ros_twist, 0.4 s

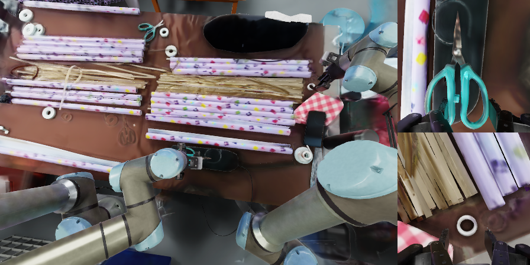R 714 -545 51, 0 0 -100, 91 -41 0, 53. L 289 47 98, 0 0 -100, -100 -5 0, 56. Camera 309 -55 820, 15 7 -99, 11 -99 -5

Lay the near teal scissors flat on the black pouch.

right_twist: {linear: {x: 0.006, y: 0.007, z: -0.049}, angular: {x: 0.00, y: 0.00, z: 0.00}}
right_gripper: {position: 0.052}
left_twist: {linear: {x: 0.000, y: 0.000, z: -0.045}, angular: {x: 0.00, y: 0.00, z: 0.00}}
left_gripper: {position: 0.016}
